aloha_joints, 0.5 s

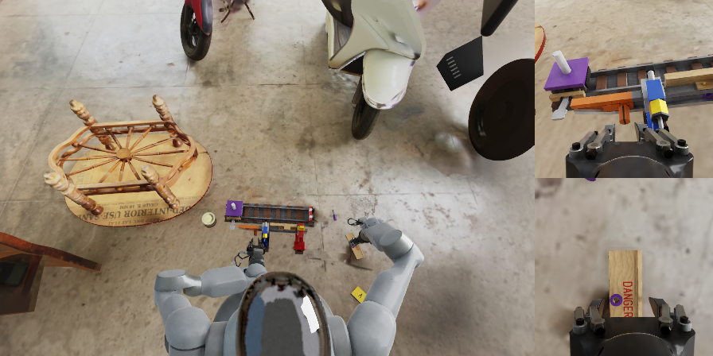R joints 6 53 -113 43 107 -28 -16, 433 -456 21, 0 0 -100, 30 -96 0, 63. L joints 30 -60 61 -88 -71 -3 -64, 439 93 114, 72 7 -69, -6 -99 -16, 26. Camera 46 17 1541, 47 1 -88, 0 -100 -1
[0.532, -1.045, 1.068, -1.534, -1.243, -0.050, -1.118, 0.27, 0.098, 0.930, -1.964, 0.754, 1.862, -0.495, -0.285, 0.66]

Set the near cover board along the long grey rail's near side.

[0.532, -1.045, 1.068, -1.534, -1.243, -0.050, -1.118, 0.26, 0.081, 0.964, -2.003, 0.711, 1.899, -0.489, -0.304, 0.23]
